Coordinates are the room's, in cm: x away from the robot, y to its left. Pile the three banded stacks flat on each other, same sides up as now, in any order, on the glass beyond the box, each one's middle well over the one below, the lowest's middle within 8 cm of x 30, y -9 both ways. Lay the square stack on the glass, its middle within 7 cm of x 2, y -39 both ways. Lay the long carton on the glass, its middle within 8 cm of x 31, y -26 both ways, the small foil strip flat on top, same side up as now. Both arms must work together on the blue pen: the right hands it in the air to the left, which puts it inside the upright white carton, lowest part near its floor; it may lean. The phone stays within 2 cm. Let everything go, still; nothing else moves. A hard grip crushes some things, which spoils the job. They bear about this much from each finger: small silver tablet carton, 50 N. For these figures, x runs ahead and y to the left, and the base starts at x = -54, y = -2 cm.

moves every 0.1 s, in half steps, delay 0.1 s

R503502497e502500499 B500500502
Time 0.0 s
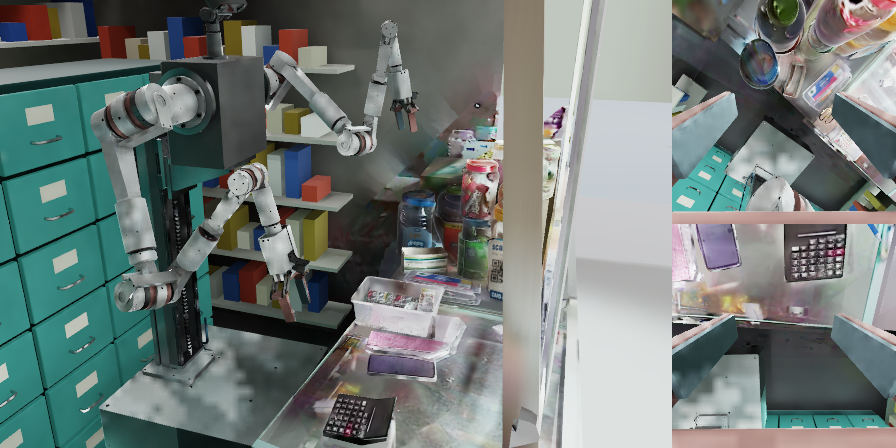C520 R480654533527596490468499405078e402643543 L556589715522598498534490407079e520594703 E500554

R516502491500496500500e511498496
R530506482499492503500e520494491
R541510472499490503500e529490486
R551514462499486504500e534486482
R558518453498484507500e541482478
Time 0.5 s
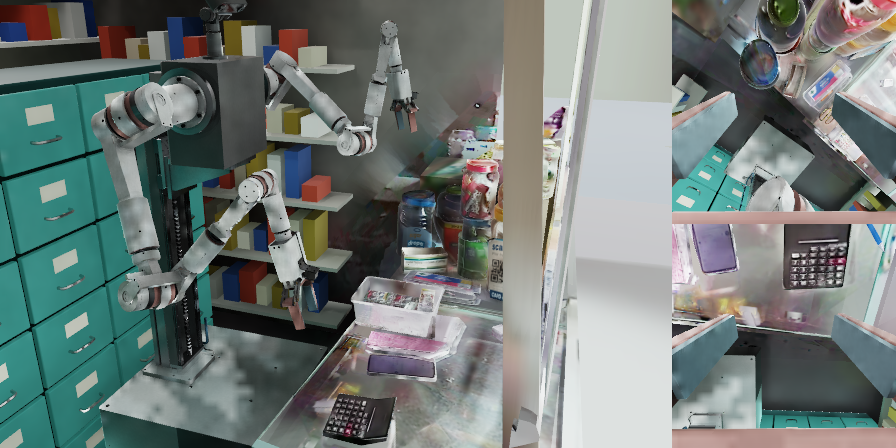C520 R486658529525597492474498404078e405641541 L556589715522598498534490407079e520594704 E500554

R565520447498484507500e547478476
R567524440498482507500e548476474
R569526435498480507500e552472472
R568528431499480509500e553468470
R563530429499478509500e555464469
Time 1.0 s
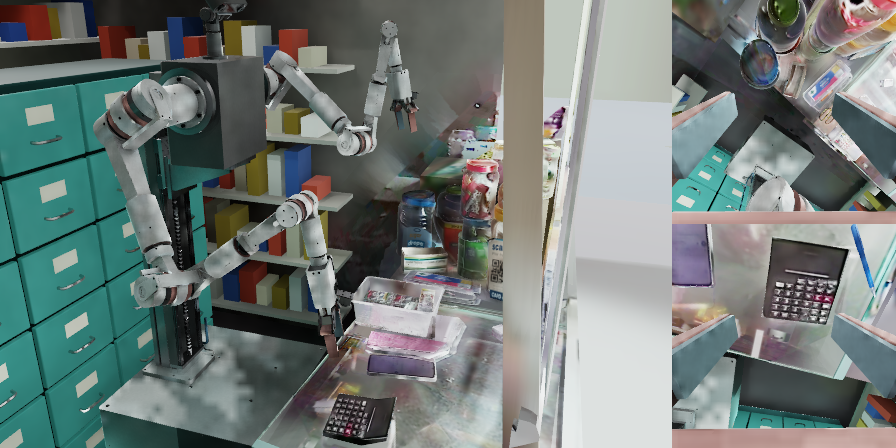C520 R502666513518598494490496401078e417635534 L556589715522598498534490407079e520594704 E500554

R558530426499478509500e553460470
R554530428501480508500e553458470
R548530428501480508500e553454468
R538528431501478510500e549452471
R531526435501480510500e548452472
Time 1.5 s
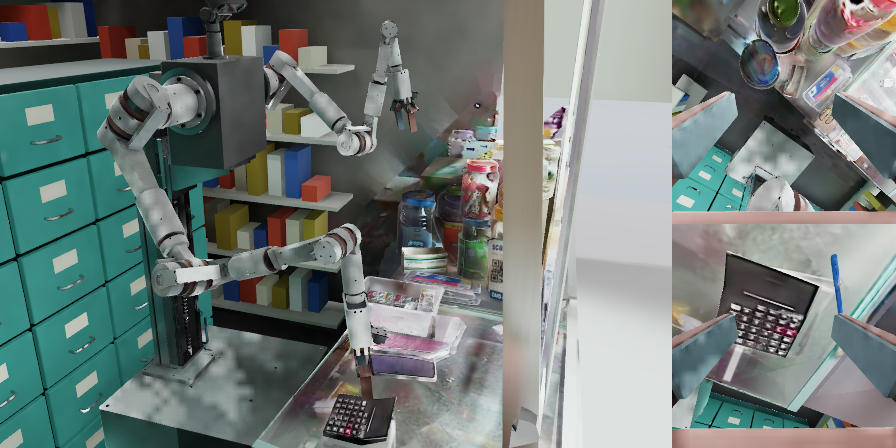C520 R515676494510599497511496401078e430625526 L556589715522598498534490407079e520594704 E500554

R524522439501482508500e542454474
R518520446500482506500e537458477
R514518451502484506500e532460481
R507514458502486506500e530462482
R506510467501488504500e524466484
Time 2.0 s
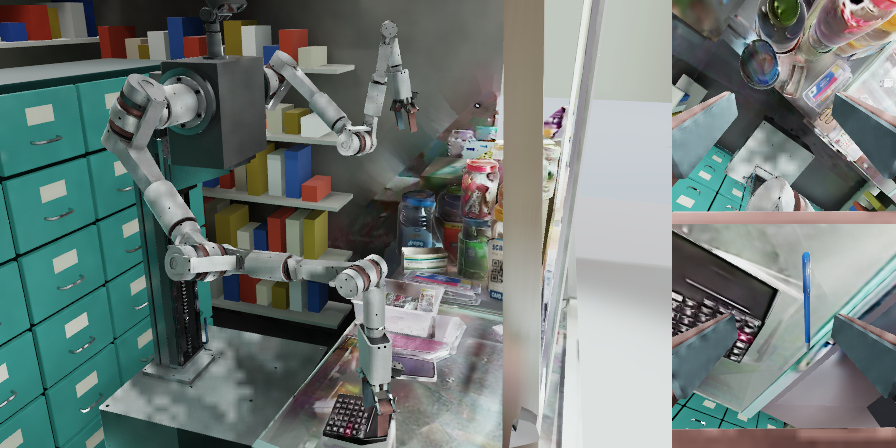C520 R518684479502600499526499404078e439614520 L556589715522598498534490407079e520594704 E500554

R505508475501490504500e519472487
R503504482501492502500e516478493
R505498490e510488497
R506496498e508492498
R506494500
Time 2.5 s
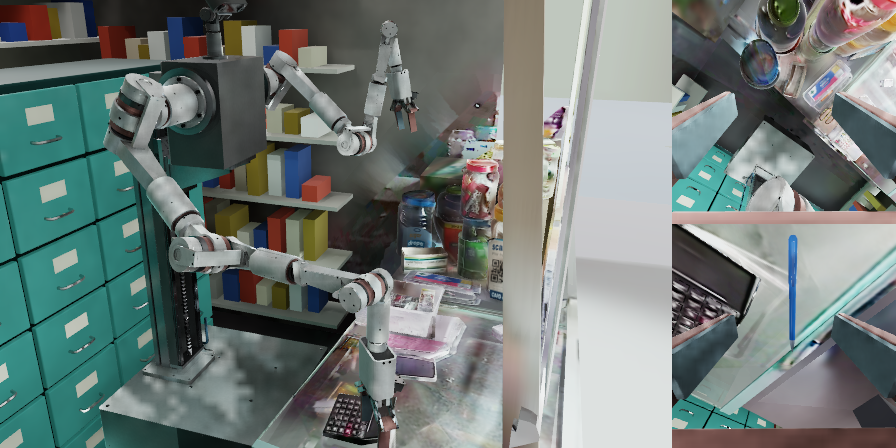C520 R517687474499600500532500405078e442610517 L556589715522598498534490407079e520594704 E500554

R506494500
R507494502
R507494502
R504498501
hold
hold
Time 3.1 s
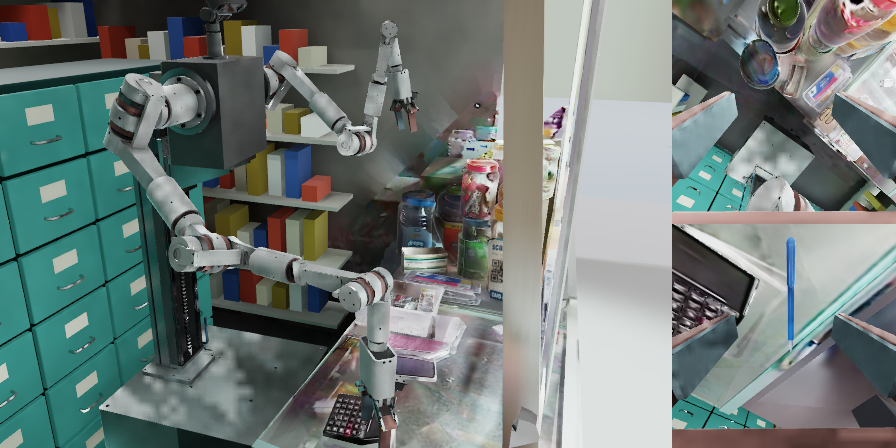C520 R518686474500600500532500405078e442609517 L556589715522598498534490407079e520594704 E500554

hold
R496506495501498502494
R493514492501498502494
R491518490500498500487
R488522489502498499487
R489516491502500499487
R489516493500500500487
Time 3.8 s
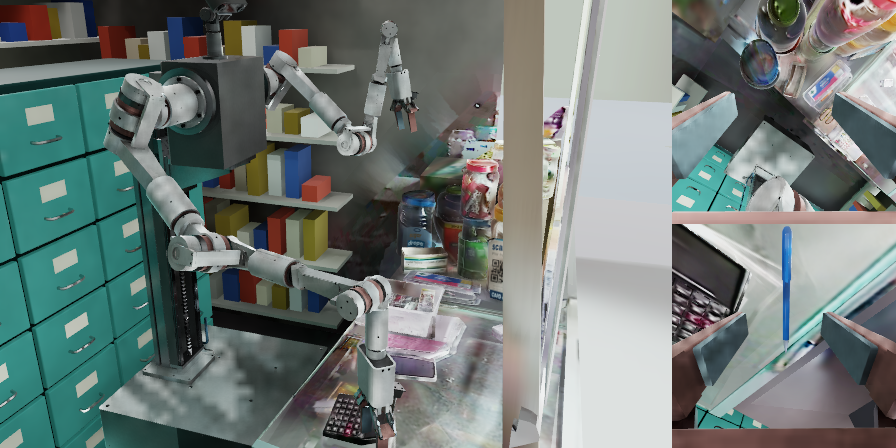C520 R516689472500600500534501406062e442609517 L556589715522598498534490407079e520594704 E500554

R489522491500498500487
R491518492501498502487
R494518496501500502487
R497526499500500500487
R499528498500500500487
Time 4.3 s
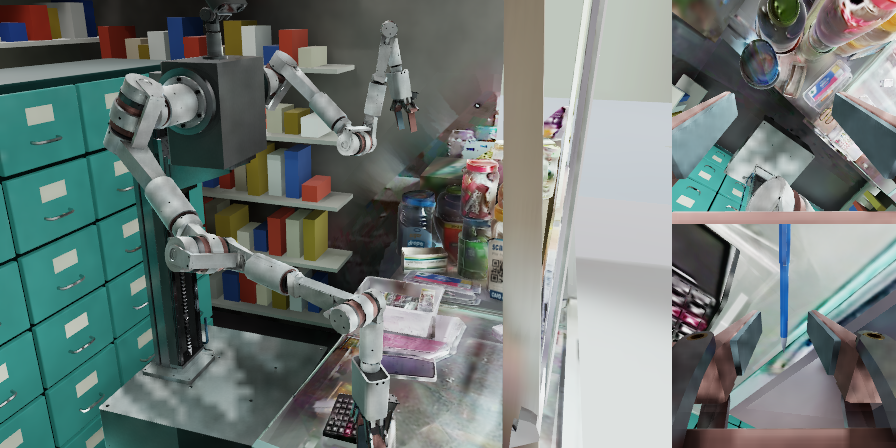C520 R514694470499600501535501406039e441609516 L556589715522598498534490407079e520594704 E500554

R498518501500500500488
R498510501500500500492
R500512500
R500510500
R501506502
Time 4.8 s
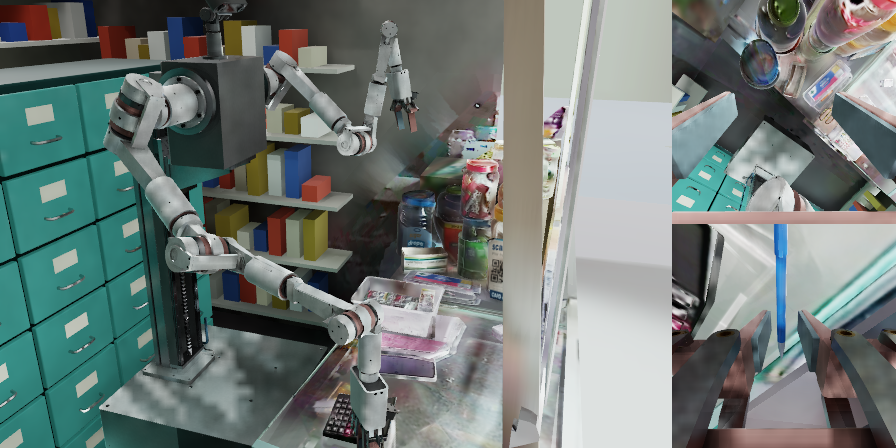C520 R513699469499600501535501406024e441609516 L556589715522598498534490407079e520594704 E500554

R500502500500500500494
R500502500500500500494
R500502500500500500487
R500500500500500500489
R500500500500500500491
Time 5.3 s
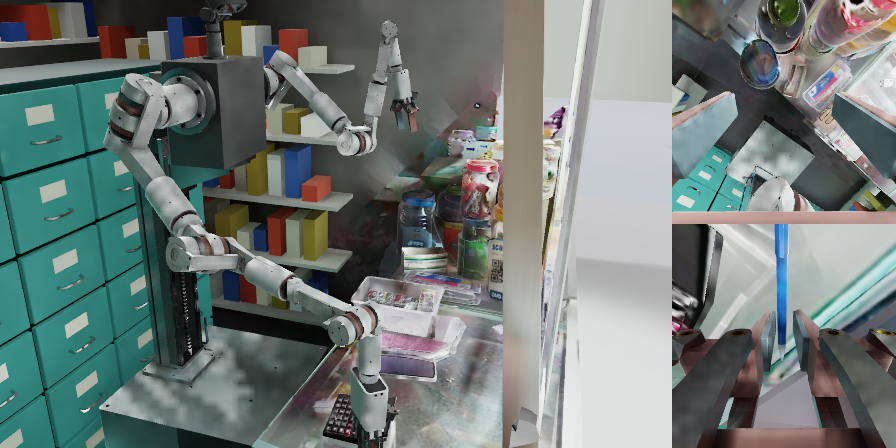C520 R513699469499600501535501406013e441609516 L556589715522598498534490407079e520594704 E500554

R500502500500500500494
R500500500500500500495
R500500500500500500495
R500500500500500500495
R498500501500500500504
R500490500
R500478500
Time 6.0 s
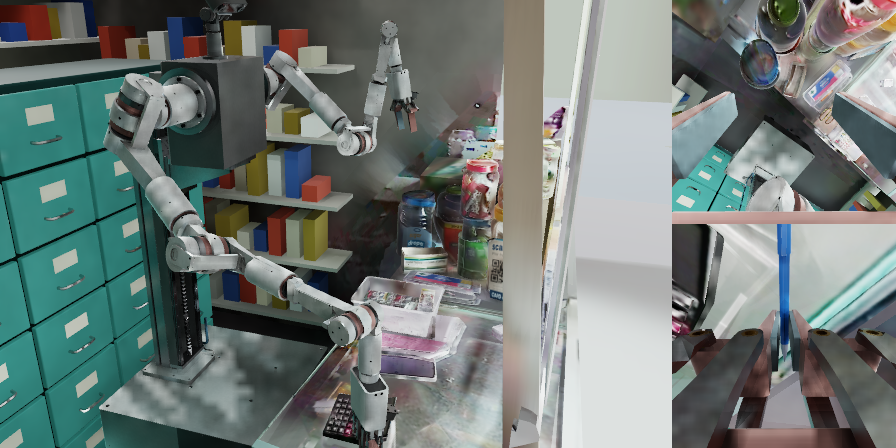C520 R514699469499600501535501406008e441609516 L556589715522598498534490407079e520594704 E500554

R500444500
R500416500
R503398497
R501390497e509486495
R503394495e514482498
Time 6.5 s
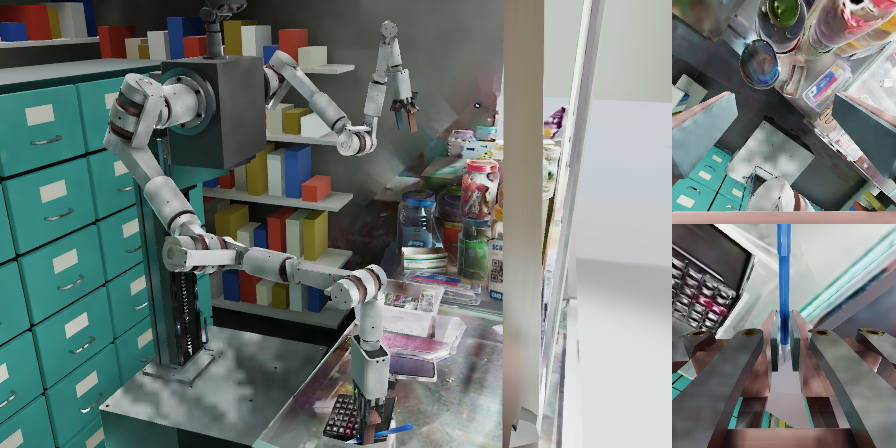C520 R513680470498600501535501406008e440608515 L556589715522598498534490407079e520594704 E500554

R504402499
R502444499
R504486499
hold
hold
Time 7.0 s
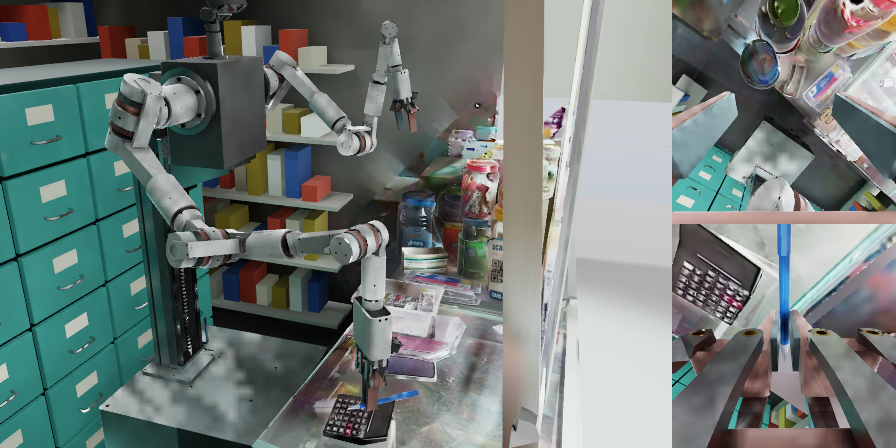C520 R515664470500600501535501406008e443604514 L556589715522598498534490407079e520594704 E500554

B503501506
B505502512
B508502516
B509503519
B510503520
B511504520
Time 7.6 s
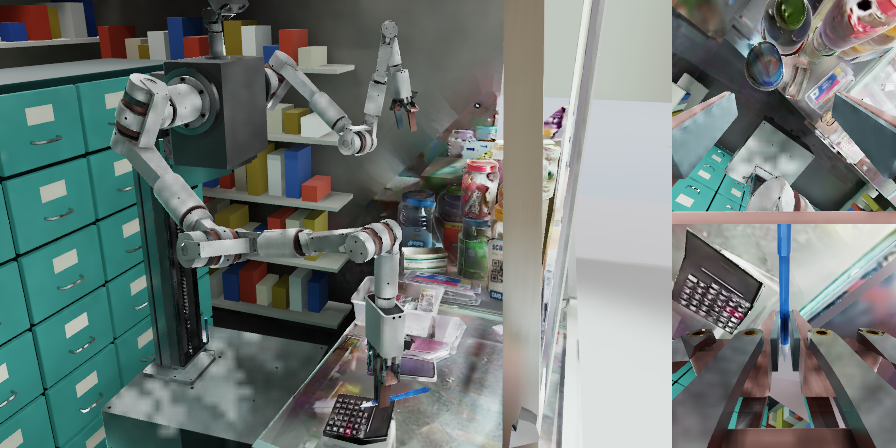C520 R521664473500600501538501407008e449604515 L556589719522598498537490408079e520594707 E500554

B511504521
B511504521
B511504521
B511504521
B511504521
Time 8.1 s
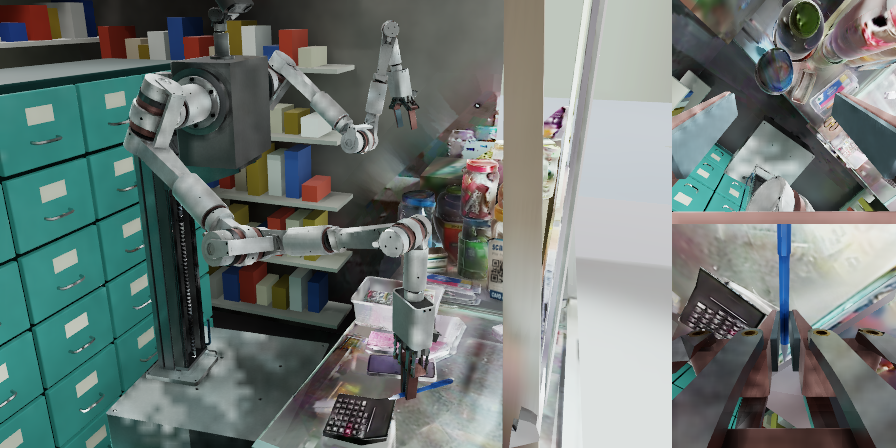C520 R534664478500600501542501409008e459604517 L557589726522598500541490409079e521594712 E500554

B510504520
B510504520
B510504521
B511503521
B511503521
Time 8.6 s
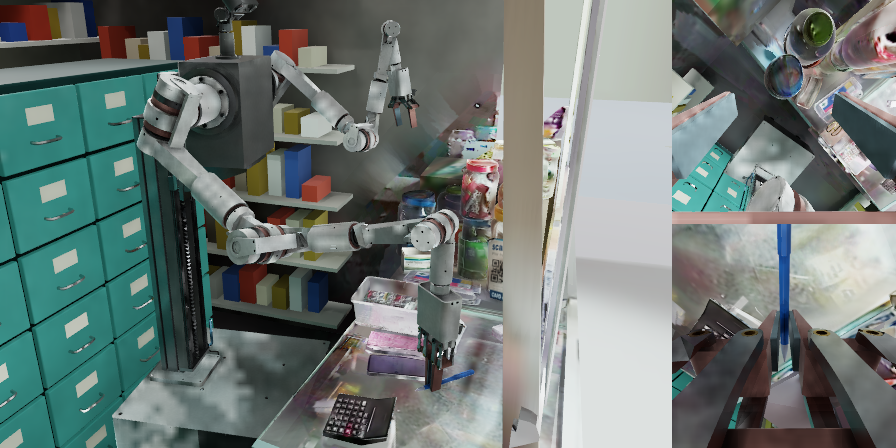C520 R546664485500600501546501411008e470604520 L557589734522598501546490412079e523594718 E500554

B511503521
B511504520
B511504520
B511504520
B511504521
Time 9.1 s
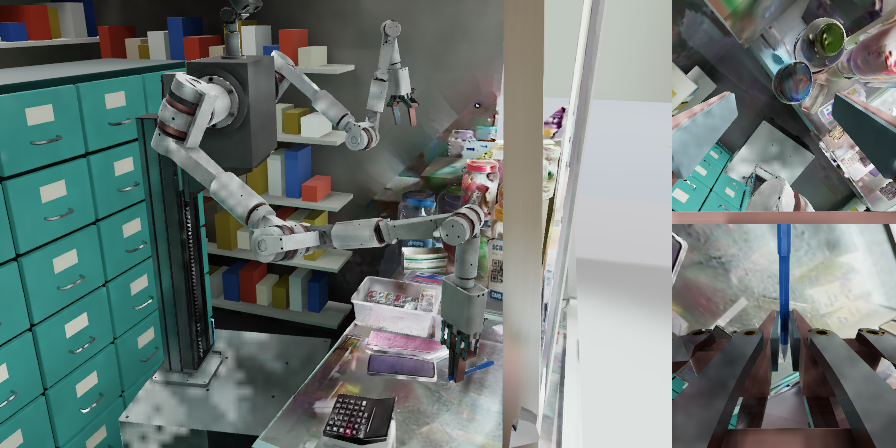C520 R559664492500600501551501414008e481604523 L557589741522598502550490414079e523594723 E500554

B511504521
B511504521
B510504521
B510503521
B510503521
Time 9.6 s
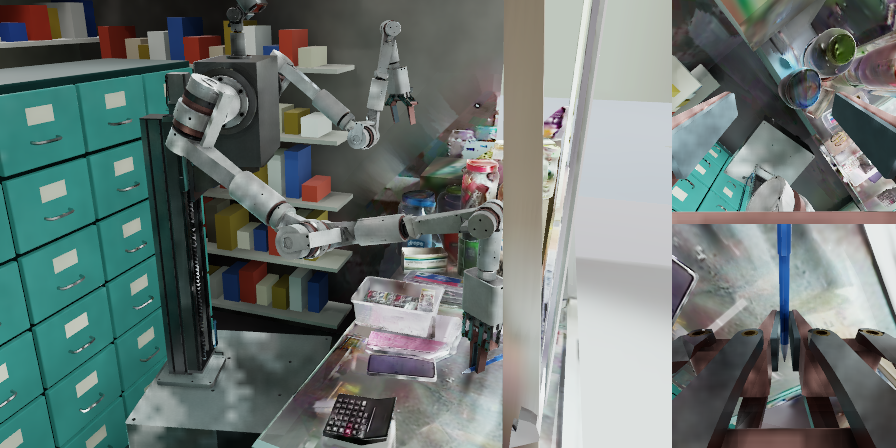C520 R570664500500600500555501416008e491604527 L557589748522598503554490416079e524594729 E500554

B511503521
B511504520
B509503515
B506502509
hold
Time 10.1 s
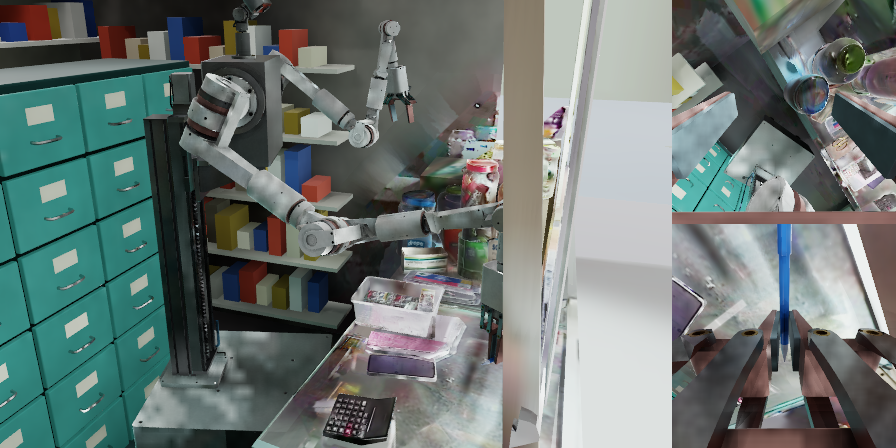C520 R581664507500600500559501419008e500604531 L556589755522598504558490419079e524594734 E500554

hold
hold
hold
L502502496502504500500e498504500
L511506484506512498500e494512496
L521512467510524494500e488522493
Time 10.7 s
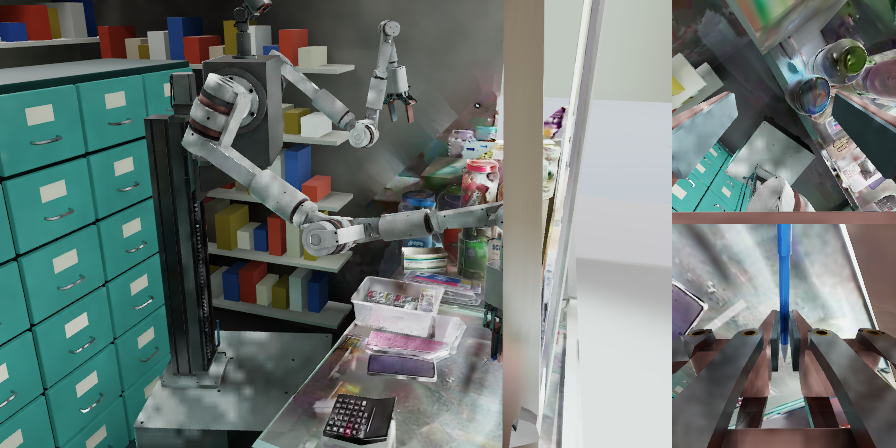C520 R582664508500600500559501419008e502604531 L557590755522597505557491418079e523595735 E500554

L526520447514536491500e480532489
L527526425518548491500e473540487
L524534399518558491500e467546483
L515542373518566491500e461550482
L498550350516572491500e457552480
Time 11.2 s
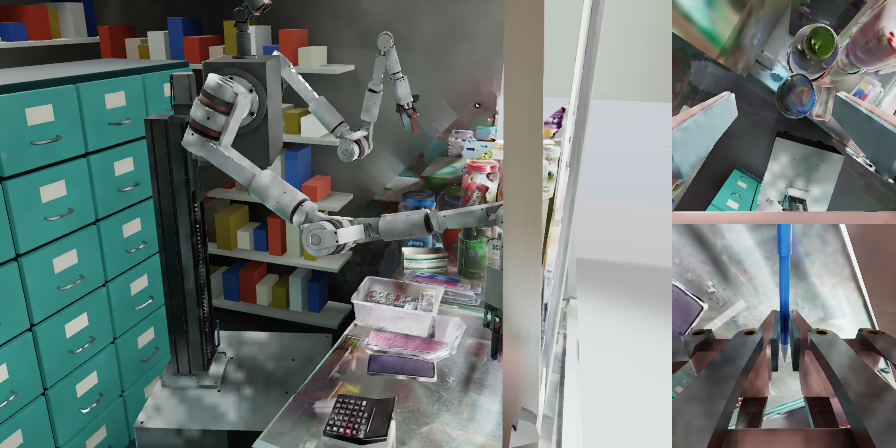C520 R582664508500600500559501419008e502604531 L564596736533594506517500402079e517604732 E500554

L473558333512576493500e451554478
L446562322508578498500e449552476
L418564315504580500500e445548474
L394564322500576502500e443546476
L375560337498572504500e445542478
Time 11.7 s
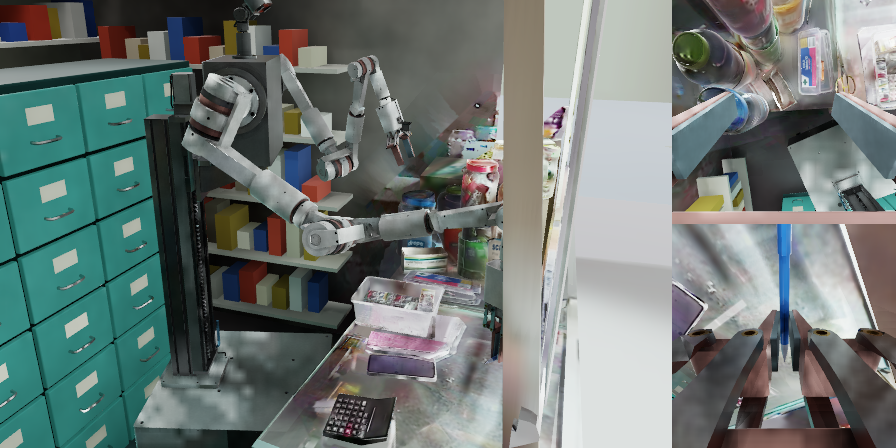C520 R582664508500600500559501419008e502604531 L551611690535593487448508415079e505616726 E500554

L364552360496566504500e447536480
L365542386494558506500e453530482
L380532411494546506500e461524484
L407522440496534504500e471516487
L445512466498520504500e484508493
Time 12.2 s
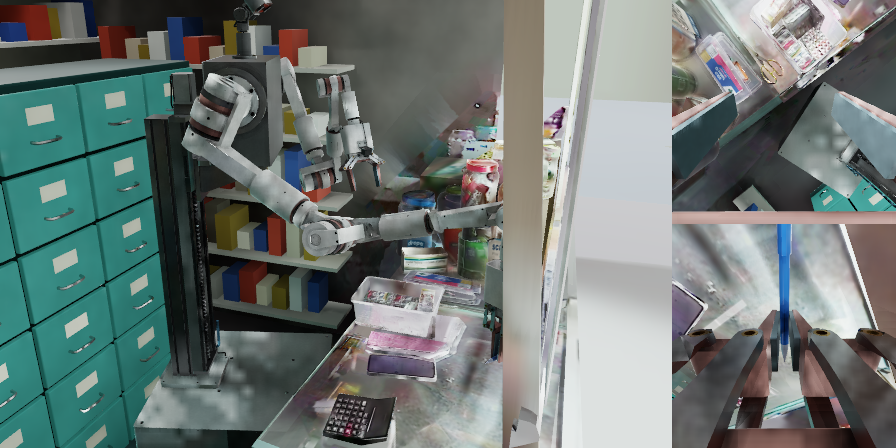C520 R582664508500600500559501419008e502604531 L519622658519593468412502452079e493624721 E500554

L480504489500508502500e494502496
L496500498
hold
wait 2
R500500508502498498500e498504502
R504504536504490496500e492516506
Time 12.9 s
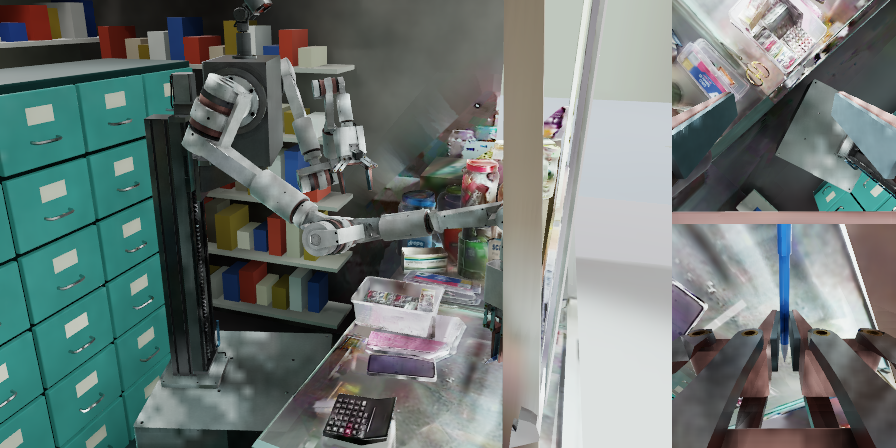C520 R582664508500600501559501419008e501605532 L514623655516593467409501458079e492625720 E500554

R507508572508478492500e485532515
R505510608511468487500e475546523
R496510642515460485500e465558530
R479508671519452483500e456566536
R456504694521446481500e446572540
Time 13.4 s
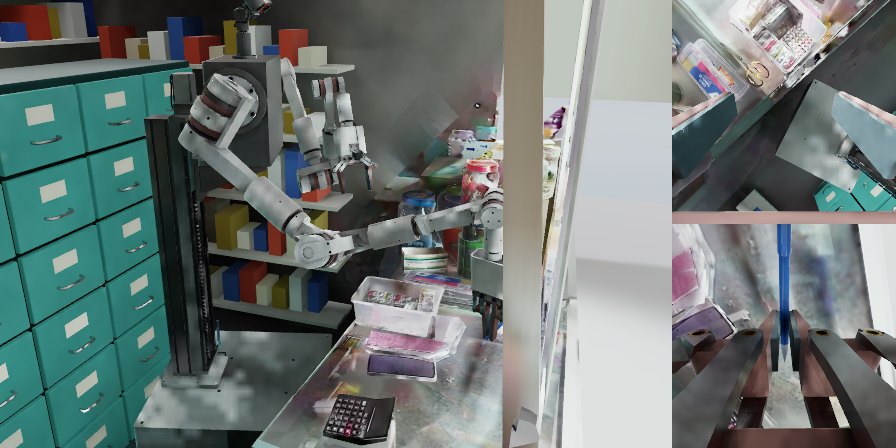C520 R583664535509599513579501438008e494616537 L514623655516593467409501458079e492625720 E500554

R431500707523440481500e438572541
R407492712525438483500e434568543
R383480709527438483500e428564543
R366472694527440483500e426560541
R357468670527444483500e426552539
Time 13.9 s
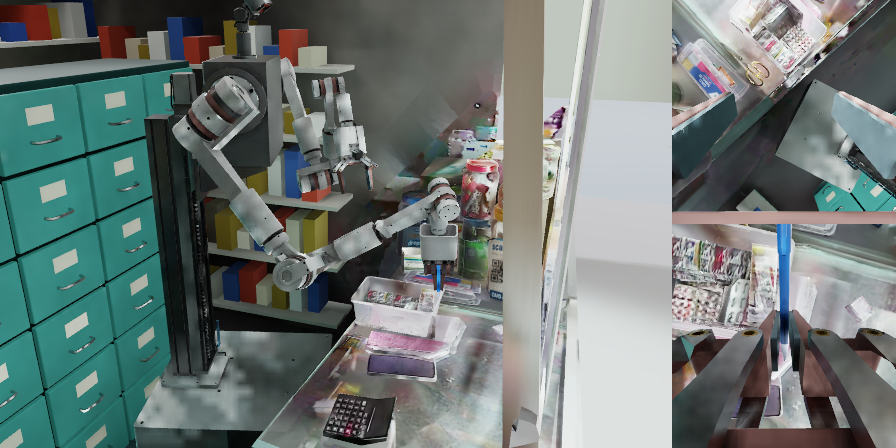C520 R560660590511590542599493490008e478633547 L514623655516593467409501458079e492625720 E500554

R362464642525450485500e431542535
R377466611519458487500e443532530
R405472578516470489500e459522522
R442484545510482496500e475512513
R479496515502494500500e492504506
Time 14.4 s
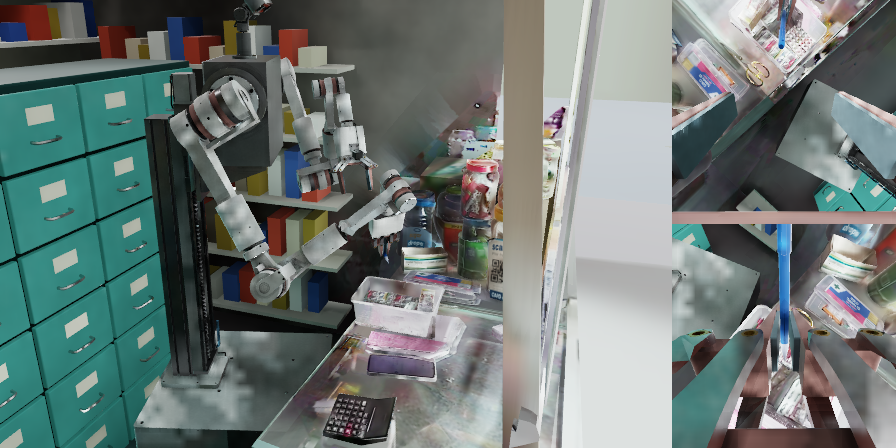C520 R530652621501580561595480525008e464642555 L514623655516593467409501458079e492625720 E500554

R496500504
hold
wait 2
R498496504 L502508490500500500494
R496492508 L505516482500500500494
R496492510 L505520482500500500488e521498523
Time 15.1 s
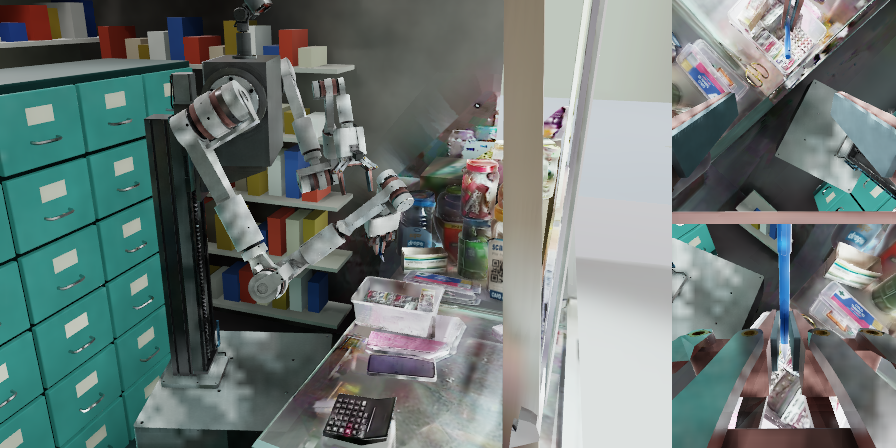C520 R528651622500579561594480526008e463642556 L514624654516593466409500458076e492625720 E500554

R496492510 L505518482500500500487e527496527
R496494510 L509518484502500498487
R498494510 L507516484500500500487
R496494508502498498500 L505514484500500500487
R496494508 L505514486500500500490e519494515
